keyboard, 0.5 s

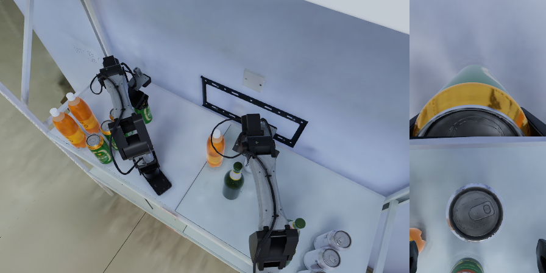R 184 830 411, 25 89 39, 85 -1 -52, 96. L -270 851 648, 17 93 32, 84 2 -53, 66. Camera 1029, 0 87 49, 100 0 0

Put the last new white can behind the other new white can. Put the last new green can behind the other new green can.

R> s1 L> a36 f32 w21 k1 q7 j1 x42
